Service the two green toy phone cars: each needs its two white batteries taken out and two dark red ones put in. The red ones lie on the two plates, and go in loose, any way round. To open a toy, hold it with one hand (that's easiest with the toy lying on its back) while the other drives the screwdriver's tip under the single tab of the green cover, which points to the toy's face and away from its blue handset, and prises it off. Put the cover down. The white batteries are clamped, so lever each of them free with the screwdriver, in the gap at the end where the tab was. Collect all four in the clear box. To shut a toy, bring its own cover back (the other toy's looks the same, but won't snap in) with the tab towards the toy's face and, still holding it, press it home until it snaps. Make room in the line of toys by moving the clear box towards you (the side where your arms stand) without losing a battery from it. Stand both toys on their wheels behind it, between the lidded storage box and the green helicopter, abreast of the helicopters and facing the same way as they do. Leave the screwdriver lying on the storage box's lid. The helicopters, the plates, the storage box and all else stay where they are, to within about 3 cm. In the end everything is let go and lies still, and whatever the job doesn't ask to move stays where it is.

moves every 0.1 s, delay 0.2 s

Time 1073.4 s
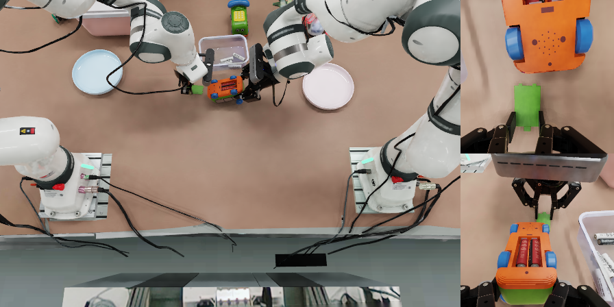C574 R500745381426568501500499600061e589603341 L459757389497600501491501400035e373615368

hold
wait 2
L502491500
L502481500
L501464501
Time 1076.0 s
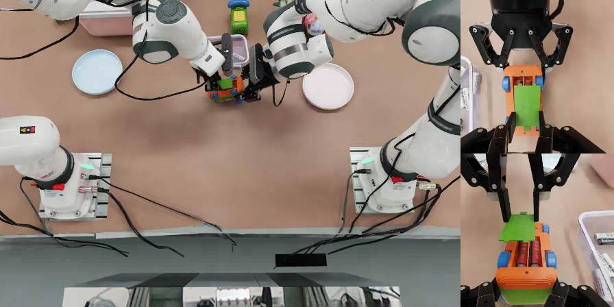C574 R500745381426568501500499600061e589603341 L487733379526597502501502400034e375605357

L514503507500499497490
L514503507500499497490
L514503507499499497490
L512503505
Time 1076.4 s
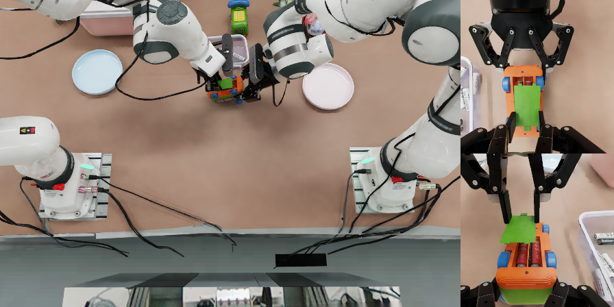C574 R500745381426568501500499600061e589603341 L487733379526597503501502400034e375605357

L510504502
L506504500
L502502499
hold
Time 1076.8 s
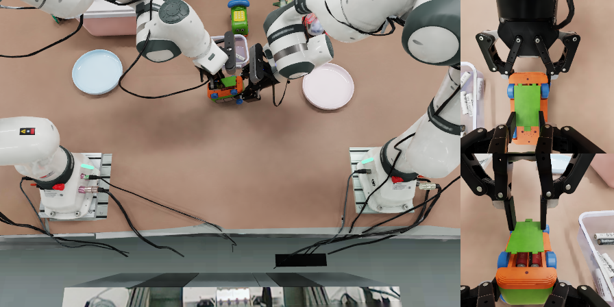C574 R500745381426568501500499600061e589603341 L490733381528596503502502400034e376607359

L498498500
L498497501
L497497501
L497497501
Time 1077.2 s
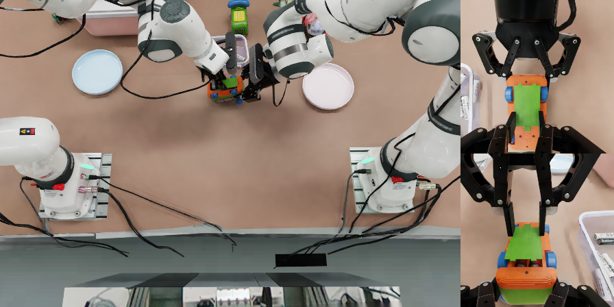C574 R500745381426568501500499600061e589603341 L491734380529596501502500400034e376609361

L497497501
L497497501
L497497501
L497498501
L496498501
L496499501
L496500500
L496501499
L496502498
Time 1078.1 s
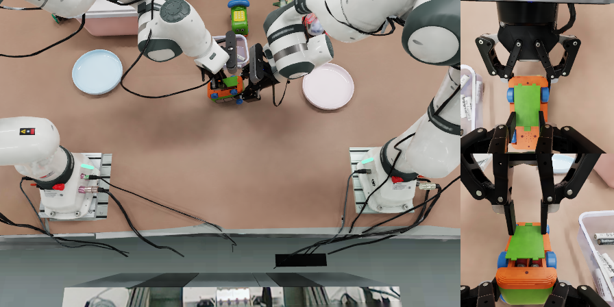C574 R500745381426568501500499600061e589603341 L491733381529596502502501400034e376608361

L497502498
L498501498
hold
hold
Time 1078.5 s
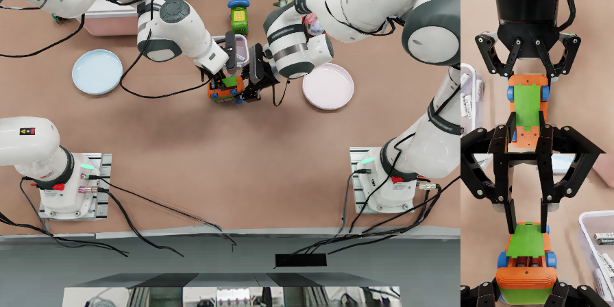C574 R500745381426568501500499600061e589603341 L490734381529596502502502400034e376608360

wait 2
L500502500500499501490
L500504501499499502490
L501505501
L503506501
L505506501
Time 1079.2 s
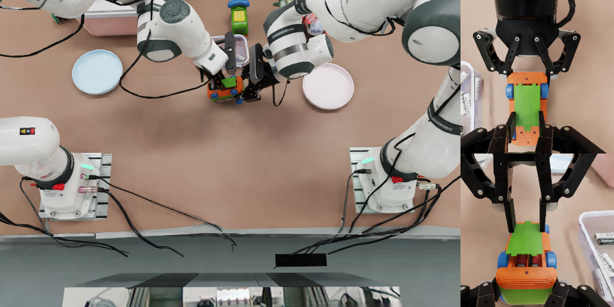C574 R500745381426568501500499600061e589603341 L489734381527596502502501400034e376608360

L506507501
L506506501
L506506501
L507505501
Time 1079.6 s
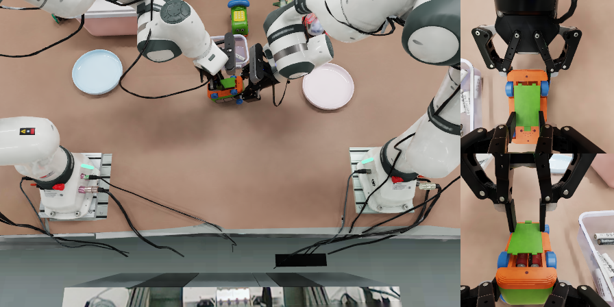C574 R500745381426568501500499600061e589603341 L489735381526596502502501400034e376608360

L507504501
L507504501
L507503501
L507502501
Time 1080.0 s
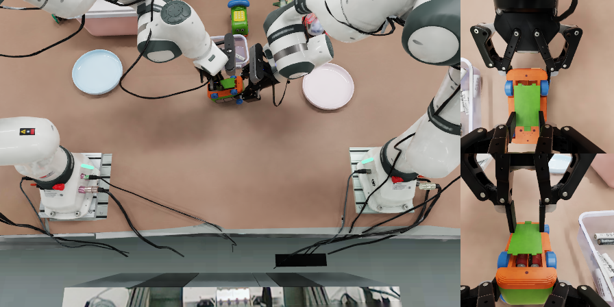C574 R500745381426568501500499600061e589603341 L489735381526597502502501400034e376608360

L506501501
L504501500
L503502500
L502502499
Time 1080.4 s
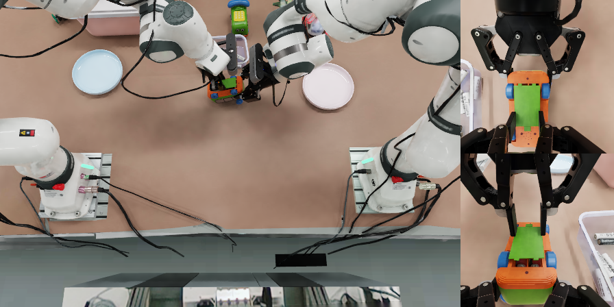C574 R500745381426568501500499600061e589603341 L490736381526597502503502400034e377608360

L501502499
L501502499
hold
hold
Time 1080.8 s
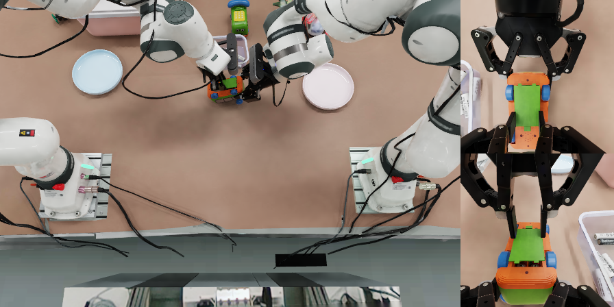C574 R500745381426568501500499600061e589603341 L490736381526596501503501400034e377609361

hold
hold
hold
hold
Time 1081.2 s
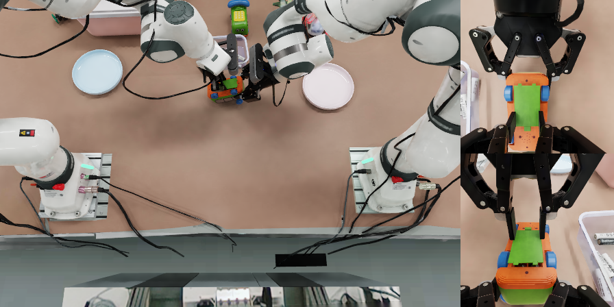C574 R500745381426568501500499600061e589603341 L491736381527596501503500400034e377610362

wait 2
L499501501
L499502501
L499503501
L500504500
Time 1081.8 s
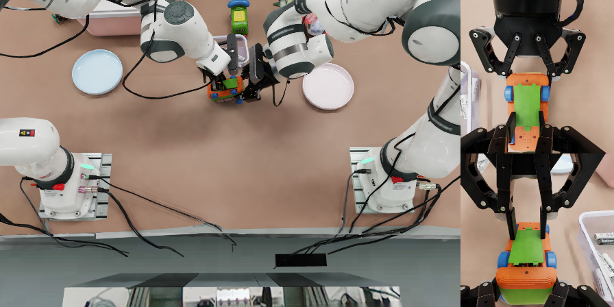C574 R500745381426568501500499600061e589603341 L491736381527596501502501400034e377610362

L501505499
L502505498
L502506497
L503506496
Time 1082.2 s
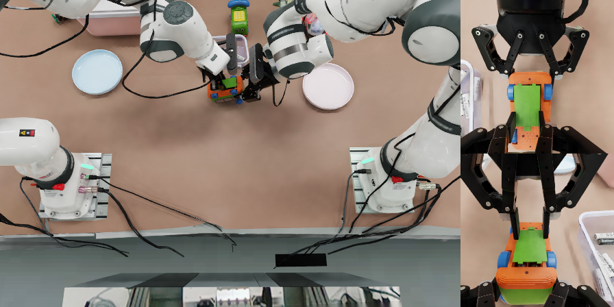C574 R500745381426568501500499600061e589603341 L490737382527596502502501400034e377610362

L503507497
L503508498
L503508499
L503509499
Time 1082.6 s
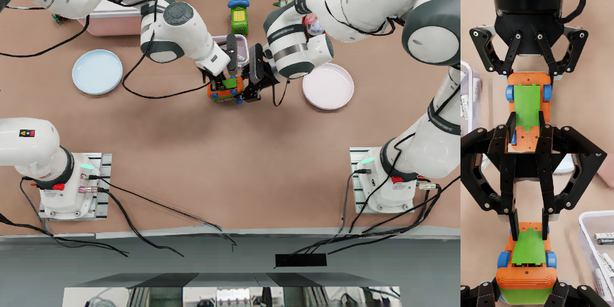C574 R500745381426568501500499600061e589603341 L490737382527596502502502400034e378610362

L504509500
L504509500
L504509500
L504508500
L504508501
L504508501
L504508501
L504507502
L503506503
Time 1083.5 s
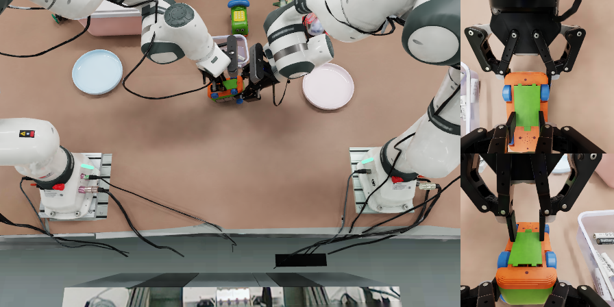C574 R500745381426568501501499600061e589603341 L491738381527596502501502400034e378610362

L502505503
L501502501
L501502501
L501502501
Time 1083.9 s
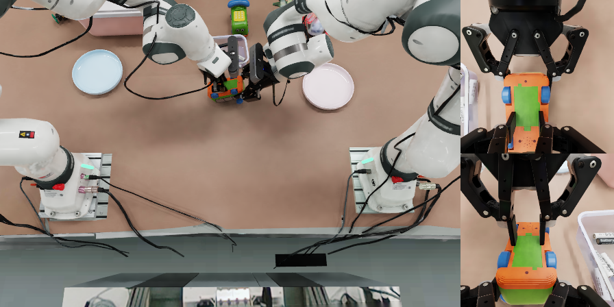C574 R500745381426568501501499600061e589603341 L491739381527596501501501400034e379611363

L501502501
L501502501
L501502501
L501502501
L501502501
L501502501
L501502501
L501502501499498499518
L501502501499498499518
L501502501499498499518
L501502500499499499510
L501500496
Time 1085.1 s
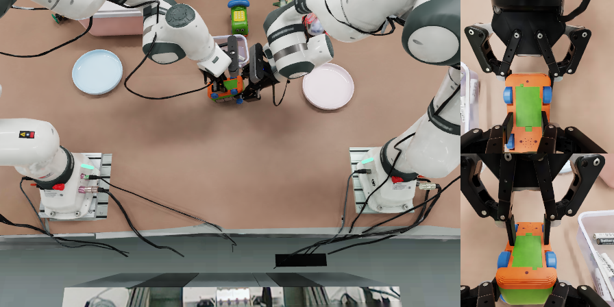C574 R500745381426568501500499600061e589603341 L491739382527596502503501400047e379611363

L501500495
L501500495
L501500495
L500500495
L500500495
L500500495
L498493495
L496486495
L493478496
L487471499
L483473501
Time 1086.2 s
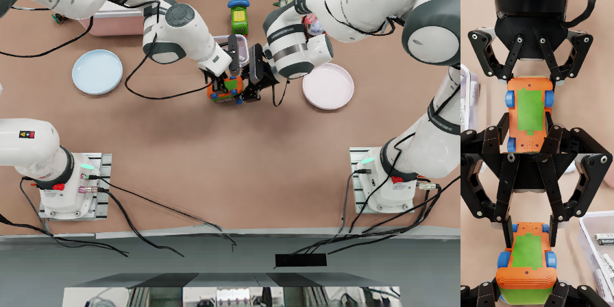C574 R500745381426568501500499600061e589603341 L493738382529596501503500400052e378612364

L480477502501500504500
L479485501502501505500
L481491500502501505500
L481494500503501506500
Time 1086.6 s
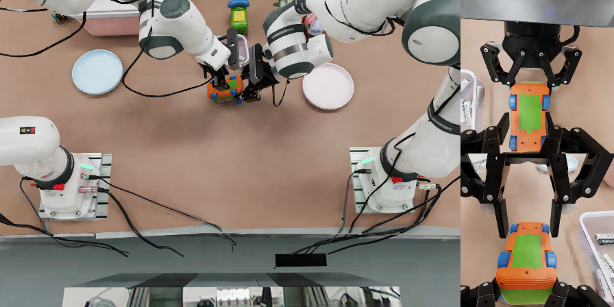C574 R500745381426568501500499600061e589603341 L493732381532595500504498400052e374611364

L482494500503501506500
L482494501503501506500
L483494502503501505500
L484493504503501504500
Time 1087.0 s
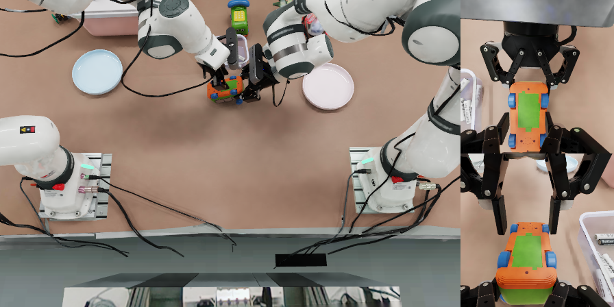C574 R500745381426568501500499600061e589603341 L493732381532595499504498400052e373610363

L488493506504500503500
L492493506504500502500
L496495505503500501500
L500496503
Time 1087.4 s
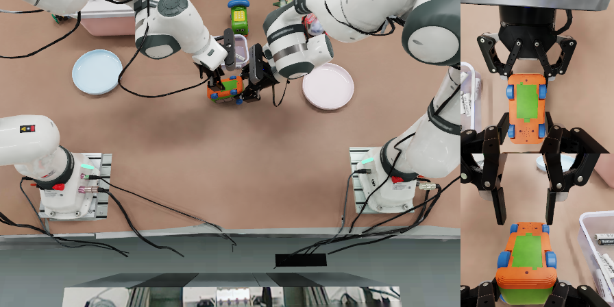C574 R500745381426568501500499600061e589603341 L489731380528596499503499400052e373608361

L502499501
L503501500
L503502499
L503502499
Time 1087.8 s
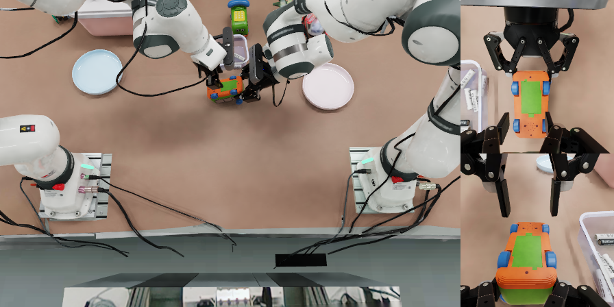C574 R500745381426568501500499600061e589603341 L488729382527596502503502400052e373605358

L503502499
L503502499
L503502499
L503502499
L503502499
L503502500
L503501500
L502501501
L503499502
L503498502
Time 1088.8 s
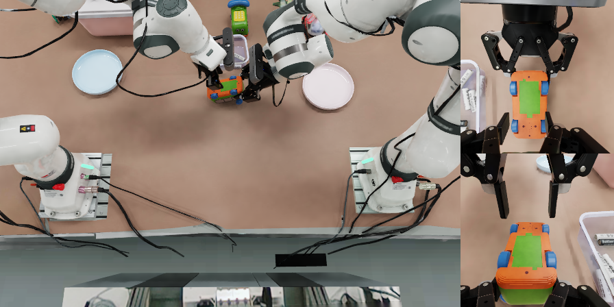C574 R500745381426567501500499600061e589603341 L488730381527596501502501400052e373606358

L502498502
L501499502
hold
hold
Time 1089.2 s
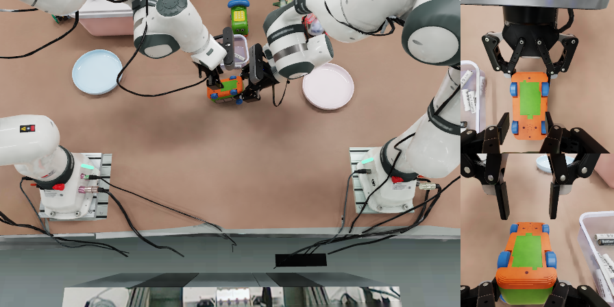C574 R500745381426567501500499600061e589603341 L489730381528596501502500400052e373606359

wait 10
R501491500 L498490500501499500537
R501482500 L496480500502499500537
R503466503496501499490 L500467501509497498536
R504450504492502499490 L502459501515495497523
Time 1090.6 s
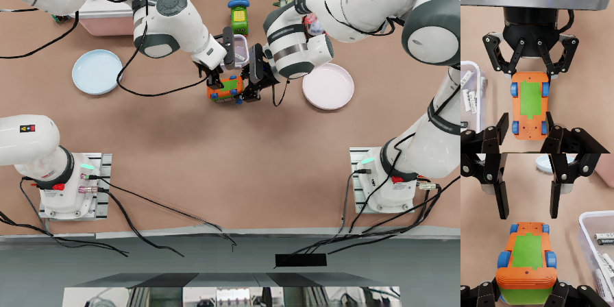C574 R500745381426568501501499600061e589602341 L489729381528596501502500400060e373606358

R506442509484504499490 L505452502526491496510
R508438513478506499490 L505449502535487496500
R512440516472508499490 L505447503541484497500
R509455511479506501490 L501455504534487498500
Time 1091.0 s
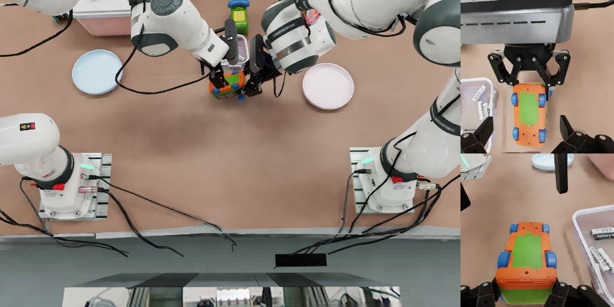C574 R502739383429571495505512599061e593600339 L494719382535593512506510401089e373601351

R512459512476506500490 L505446507536486495500
R513460512472506499490 L508441511538486493500
R514456515466507497490 L510440514541483491500
R513450522464509497490 L515438512540484490500
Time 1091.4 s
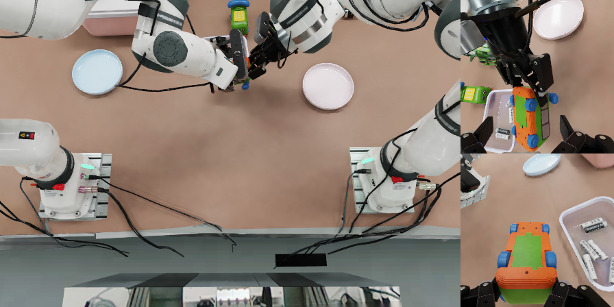C574 R506728387430569482514538592061e600596338 L499707380536582545516542411089e381593329

R512448526463510497490 L518438509537486489500
R511449527463510497490 L519446514532488490500
R511453527463509496490 L519457521528489491500
R510458528463508496490 L519478530518492493500
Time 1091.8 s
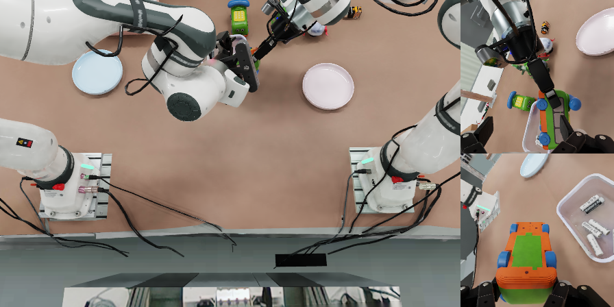C574 R513717392430561464526569568061e605596341 L504691383532554578531572438089e384591321

R510461528463507495490 L520499538509494495500
R511462529462507495490 L516512538502496497500
R512462529462507495490 L512515534500496498500
R513462529463506495490 L508510521499497498500
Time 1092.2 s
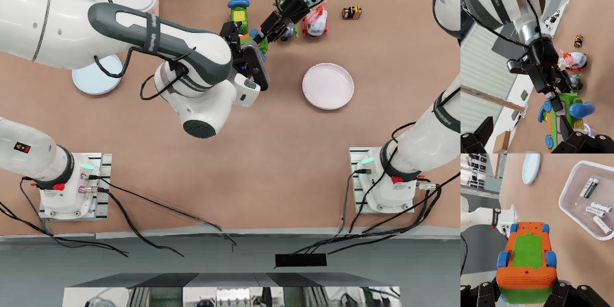C574 R518705398427546451535588531061e606599347 L509681389530533589538582457089e388594327

R513461529463506495490 L506502509501498498500
R510462527466506496490 L504495502502499498500
R507463526469507498490 L503491499503499498500
R503465523475506499490 L501491500503499498500
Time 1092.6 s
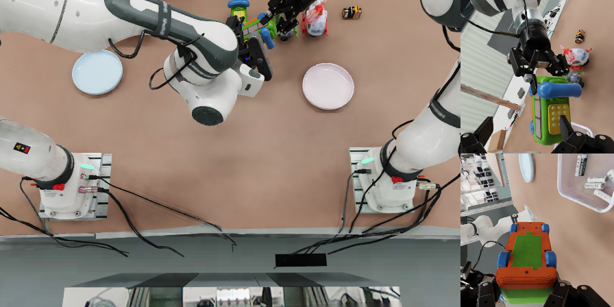C574 R524697405424530442543590491061e607603356 L510687396529536589540580455089e391598336

R501468520479505500490 L500491501503498498500
R498471517485504501490 L500493502502498498500
R496474514489503502490 L499496501
R495478511493502503490 L499498501
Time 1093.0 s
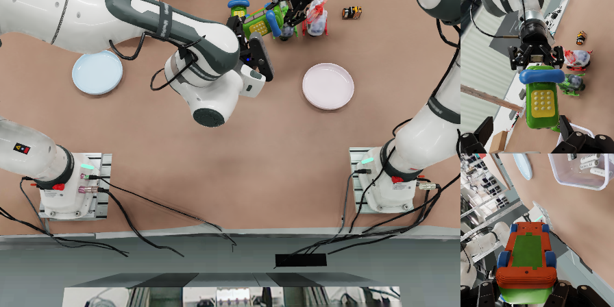C574 R527691410421518441545582465061e608607361 L511685396529534590540581457089e391598336

R494481509496501503490
R494483508498500503490
R494483508499500503490
R494483508499500503490
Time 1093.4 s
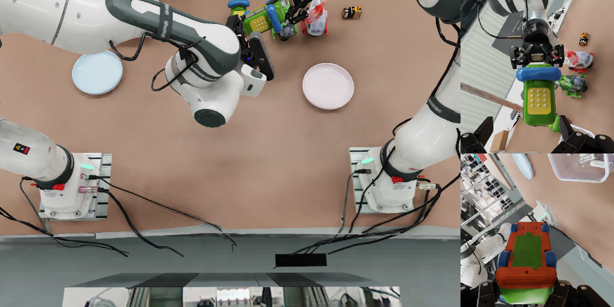C574 R528689411420515441546578458061e609607362 L511684396528533590542580458089e391598336

R494483508499500504490
R495486507500500503490
R497492505
R498497502
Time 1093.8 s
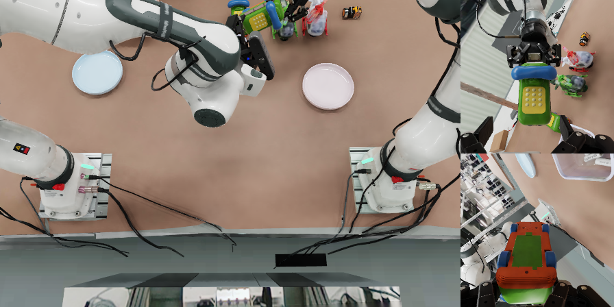C574 R527686412420513441544579457061e609607362 L511684396528533590542580458089e391598336

hold
hold
hold
hold
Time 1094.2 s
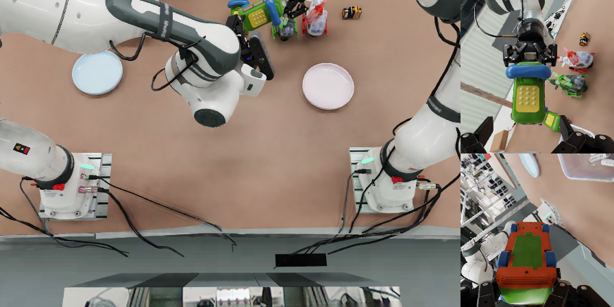C574 R526685413420512441543579457061e609608362 L511684396528533590542580458089e391598336

hold
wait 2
L502503507500501501500
L503505514499502501500
L506510524498503502500
